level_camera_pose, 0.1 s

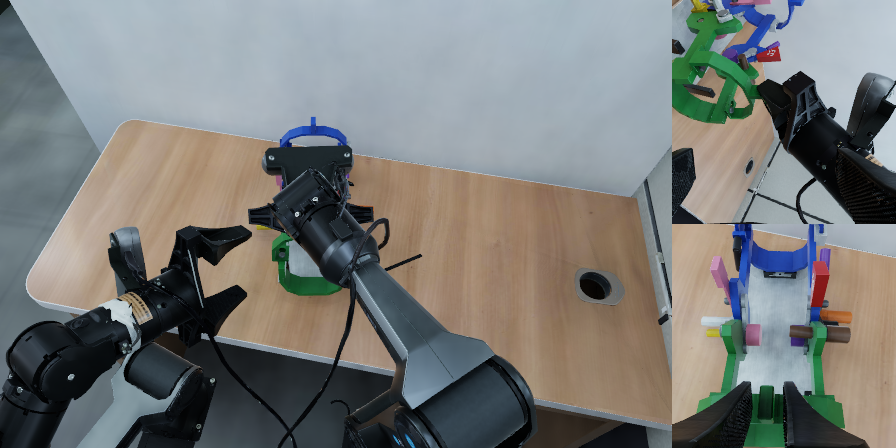R -30 613 436, -1 84 54, 100 0 2, 21. L -119 549 319, 65 35 68, 13 -93 35, 90. Camera 807, 1 82 57, 100 -1 0
R493653359499584554600500502021 L470637330565535568513407535090

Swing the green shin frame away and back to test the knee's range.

R493650357498584554600501502022 L470637330565535568513407535091
